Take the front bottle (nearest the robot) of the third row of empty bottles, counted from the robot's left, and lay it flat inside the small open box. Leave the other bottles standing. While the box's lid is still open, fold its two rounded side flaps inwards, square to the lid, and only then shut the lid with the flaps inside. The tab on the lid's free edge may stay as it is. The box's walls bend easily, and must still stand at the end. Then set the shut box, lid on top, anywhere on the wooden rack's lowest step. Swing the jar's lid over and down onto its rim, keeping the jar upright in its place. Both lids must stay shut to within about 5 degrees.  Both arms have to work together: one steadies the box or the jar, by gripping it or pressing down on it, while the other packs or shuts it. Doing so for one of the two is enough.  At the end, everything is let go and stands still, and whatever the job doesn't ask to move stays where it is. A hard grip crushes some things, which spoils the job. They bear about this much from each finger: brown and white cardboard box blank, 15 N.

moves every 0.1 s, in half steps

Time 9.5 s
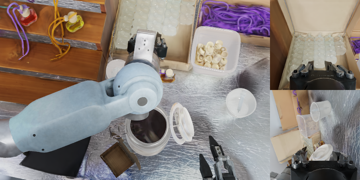C574 R541718282480543588480586453069e561650132 L510733358511571570599499485031e417686271

R488514498494510534500e511508506
R485516496495508531500
R487512496496506527500
R489512498496506523500
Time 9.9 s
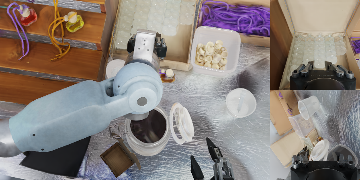C574 R538721281475541588459578452069e562651132 L509733358511571570599499485031e417686271

R492510499495506521500 Le494490513
R490510500496506523500e513506506 Le494488515
R489510498496506523500e517504505
R493508497498502512500
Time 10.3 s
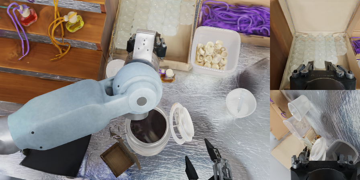C574 R536723281473540588446569452069e563652133 L509733358511571570599500485031e416685272

R498504498
hold
hold
hold
